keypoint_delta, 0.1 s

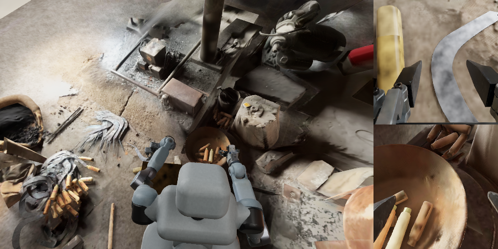R 309 1421 632, -3 60 80, 100 -2 6, 101. L -301 1569 607, -59 81 -2, -4 0 100, 53. Camera 1639, 1 87 50, 100 -1 0

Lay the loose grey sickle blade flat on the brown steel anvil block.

L499505500500501496500501505
